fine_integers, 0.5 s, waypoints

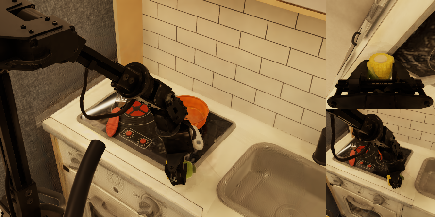R 253 -44 36, 14 -15 -98, 81 59 2, 34. Camera -141 -328 564, 60 48 -63, 63 -78 0
25335,-4398,3558,13345,26228,-1066,3391

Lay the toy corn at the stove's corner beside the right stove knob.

24775,-5073,1931,13328,26412,-1178,2038
